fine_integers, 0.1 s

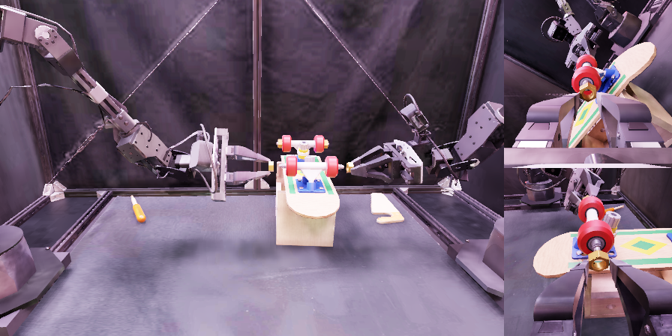R 159 -195 182, 11 98 -14, 99 -11 3, 19. L 175 -9 180, -10 -99 0, -53 5 -85, 19. Camera -467 43 409, 94 -4 -34, -4 -100 0
15918,-19470,18159,-13837,-12745,-12338,1920,17481,-892,17950,4420,-18894,18402,1915

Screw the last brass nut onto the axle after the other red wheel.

16012,-19357,18148,-13848,-12727,-12351,0,17550,-1081,18128,4431,-18881,18394,0
